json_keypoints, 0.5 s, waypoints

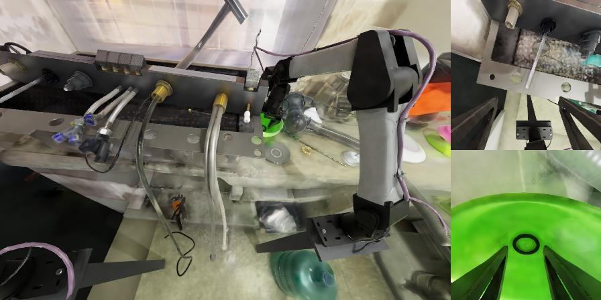R 435 -275 31, 0 10 -100, -33 -94 -9, 53. L 271 442 314, 45 -1 -89, 1 -100 2, 90. Camera -17 -15 463, 59 -13 -80, -13 -99 6
{"right": {"points": [434.3, -286.4, 150.2, 446.7, -240.6, 34.0, 422.6, -309.4, 27.4]}, "left": {"points": [217.0, 443.0, 420.7, 271.6, 387.2, 314.4, 270.3, 496.8, 312.7]}}

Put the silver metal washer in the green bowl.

{"right": {"points": [416.6, -287.8, 240.2, 432.1, -243.3, 124.0, 412.0, -312.9, 117.4]}, "left": {"points": [216.9, 443.0, 420.8, 271.5, 387.2, 314.5, 270.2, 496.8, 312.7]}}
